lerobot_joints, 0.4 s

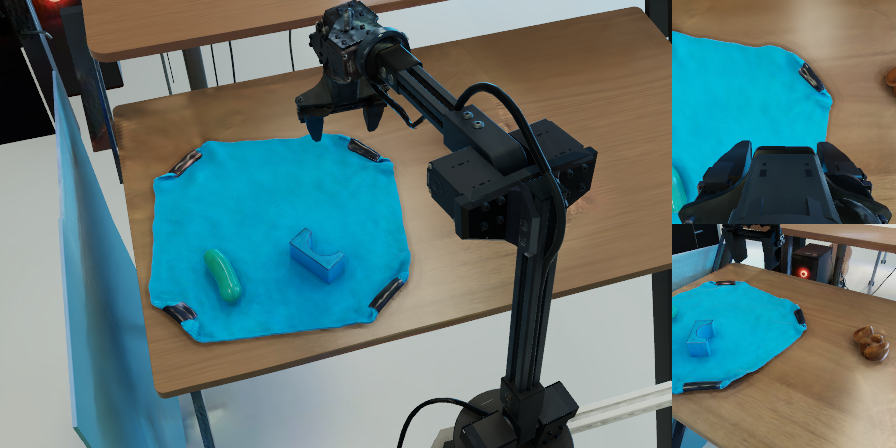R joints 12 11 0 -3 69 13, 367 67 136, 18 -4 -98, -1 -100 4, 52. Camera -214 213 733, 59 -14 -79, -23 -97 0
{"j1.pos": 12.0, "j2.pos": 10.7, "j3.pos": -0.4, "j4.pos": -3.5, "j5.pos": 68.5, "j6.pos": 13.1, "grip.pos": 100}

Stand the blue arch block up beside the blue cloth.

{"j1.pos": 22.7, "j2.pos": 18.5, "j3.pos": -9.2, "j4.pos": -2.3, "j5.pos": 86.5, "j6.pos": 4.0, "grip.pos": 100}
